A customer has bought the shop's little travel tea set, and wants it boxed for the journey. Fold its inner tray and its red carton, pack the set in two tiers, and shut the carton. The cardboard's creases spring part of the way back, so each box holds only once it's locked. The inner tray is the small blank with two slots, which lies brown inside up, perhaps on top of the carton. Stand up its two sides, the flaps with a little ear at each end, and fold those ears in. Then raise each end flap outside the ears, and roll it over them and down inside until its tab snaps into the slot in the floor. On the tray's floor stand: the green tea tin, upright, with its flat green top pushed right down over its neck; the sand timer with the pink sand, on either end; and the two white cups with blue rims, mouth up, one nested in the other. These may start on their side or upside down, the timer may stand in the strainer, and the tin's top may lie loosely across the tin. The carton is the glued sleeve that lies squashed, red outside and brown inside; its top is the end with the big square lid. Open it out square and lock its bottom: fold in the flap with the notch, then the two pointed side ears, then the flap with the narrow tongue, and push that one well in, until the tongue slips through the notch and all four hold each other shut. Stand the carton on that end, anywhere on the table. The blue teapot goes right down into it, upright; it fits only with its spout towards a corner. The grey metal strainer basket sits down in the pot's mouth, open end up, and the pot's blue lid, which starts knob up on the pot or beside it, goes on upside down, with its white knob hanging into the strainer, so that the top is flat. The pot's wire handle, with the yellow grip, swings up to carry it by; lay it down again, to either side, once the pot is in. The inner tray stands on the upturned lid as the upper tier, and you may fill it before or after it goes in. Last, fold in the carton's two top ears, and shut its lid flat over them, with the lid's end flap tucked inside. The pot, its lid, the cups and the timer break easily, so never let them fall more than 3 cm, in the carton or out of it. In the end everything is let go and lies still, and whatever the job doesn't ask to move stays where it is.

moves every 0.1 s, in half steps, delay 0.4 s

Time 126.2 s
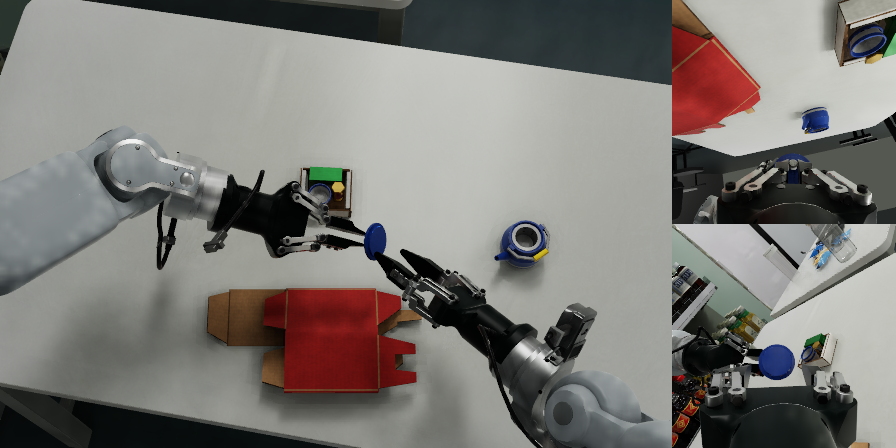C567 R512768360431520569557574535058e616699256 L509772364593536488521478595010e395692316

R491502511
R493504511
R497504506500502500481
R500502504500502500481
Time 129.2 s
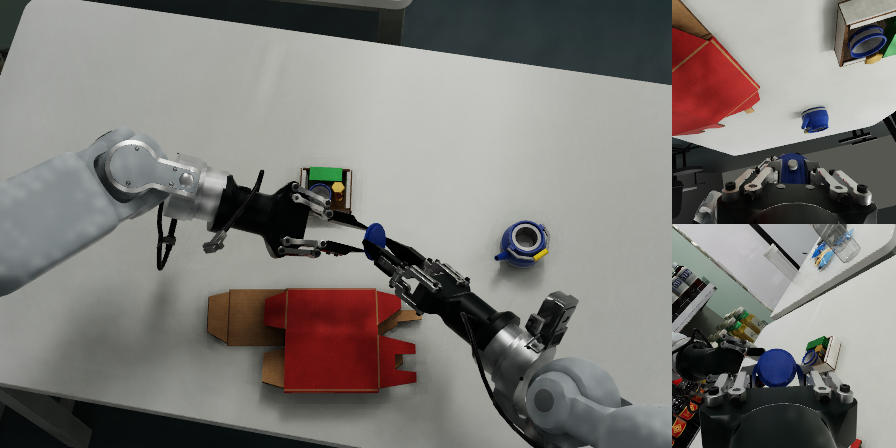C567 R509769364431520570557574535045e614701261 L509772364593535488521478595025e395692316

L444480507
L431472513e441508470
R522506498495498486490 L458484502488486499509e440520466
R544512496491496471490 L487494493476476496509
R558508498493496465490 L504504476469476495515
R554508495493496467490 L502504478469476495510
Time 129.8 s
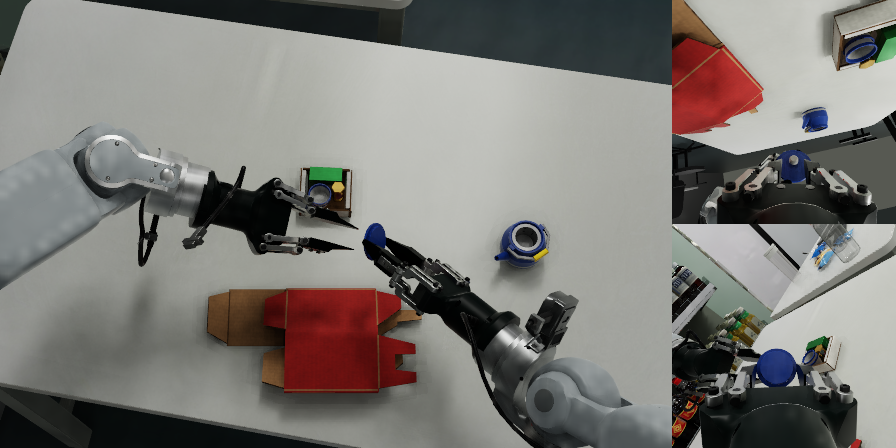C567 R509769364431520570557574535045e614700260 L502770365592536488521478595025e391691314

R554508495491496467490 L498506476470474497515e459516470
R554508495491496465490 L500508476470474497510e459514468
R554506497493496465490 L502502476469476495515
R554508497493494467490e506490481 L504502478471476495510
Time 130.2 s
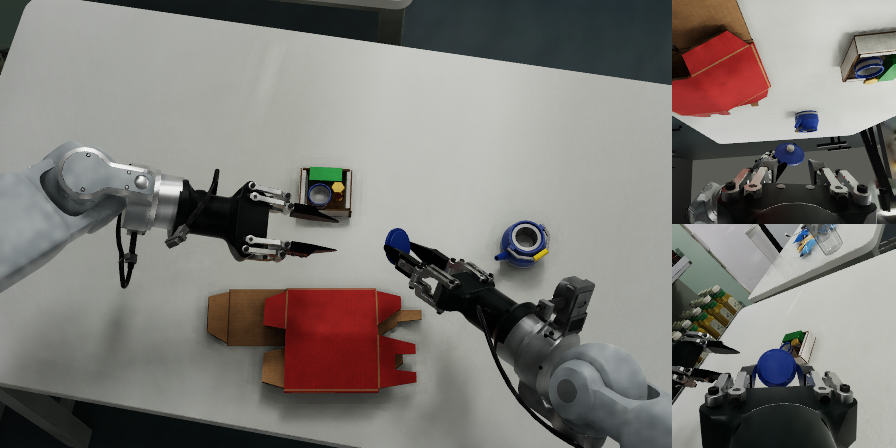C567 R517772363435537566570564533045e617695256 L498768365594533497505493600037e381693309

R554508497491494467490e505494485 L500504480471474495514
R554506499493496467490 L500506476470476497510
R554506499493496467490 L500504476470476497515
R554508497493496467490 L502502478470476497510
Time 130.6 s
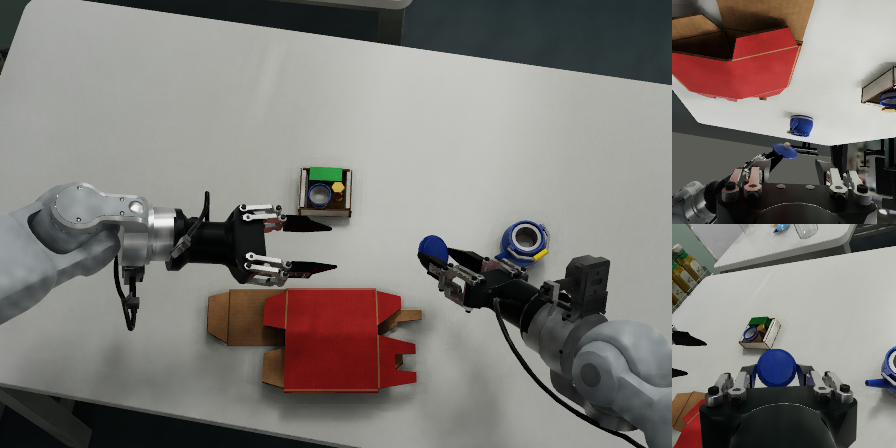C567 R528776361445557560583546532045e618690253 L497770362594532509486514598053e374695303

R530502501496498480490 L502502482482486498507
R524504500496498482490 L502502484486488497510
R532508495494496478490 L501502490484484498509
R532506497494496478490 L501504486482484498506
